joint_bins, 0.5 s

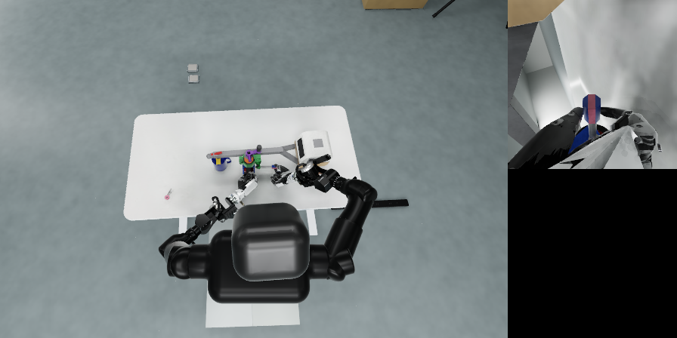R joints 75 -27 -18 77 103 -29 -8, 446 -96 44, 78 48 -39, -45 2 -89, 19, tips -17 122 198, -18 160 214, -29 117 165, -49 121 160, -70 124 156. L joints -11 10 -43 -89 -118 3 1, 404 36 47, 86 1 -51, 3 -100 3, 23, tips 19 108 206, 21 162 209, 30 114 158, 51 119 153, 72 125 149. Camera 2 26 1207, 35 -1 -94, 0 -100 1

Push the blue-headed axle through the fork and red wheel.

132 132 120 126 135 132 127 0 128 128 128 128 128 128 128 128 128 128 128 128 128 128 128 128 128 128 128 128 128 128 0 128 128 128 128 128 128 128 128 128 128 128 128 128 128 128
